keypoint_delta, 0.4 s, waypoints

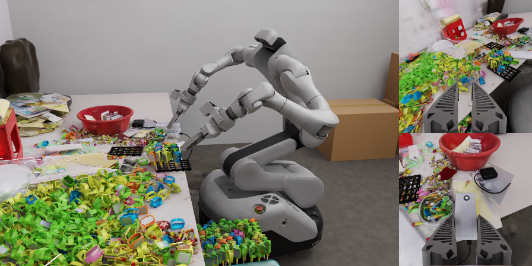R -172 763 2244, -52 85 11, 22 1 97, 70. L -56 613 1507, -73 65 19, 44 24 87, 40. Camera 839, 0 34 94, 100 0 0

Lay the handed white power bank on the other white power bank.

R498510499494500480505500524 L511518463496500497502503483
